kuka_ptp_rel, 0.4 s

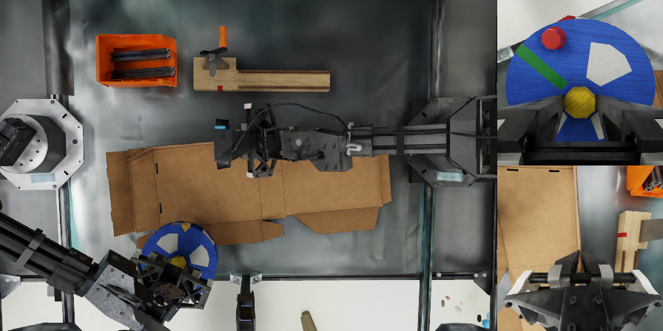R joints 1 18 19 -9 28 5, 7 6 47, 7 42 -90, 100 3 9, 2. L joints -37 13 4 1 74 73, -247 140 139, 1 0 -100, 37 93 1, 30. Camera -22 5 864, -3 -1 -100, 0 -100 1

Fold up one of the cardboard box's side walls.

R: PTP_REL {A1 0.05, A2 0.31, A3 0.08, A4 -0.18, A5 -0.40, A6 0.27}
R: GRIP(0.0)
L: GRIP(0.0)
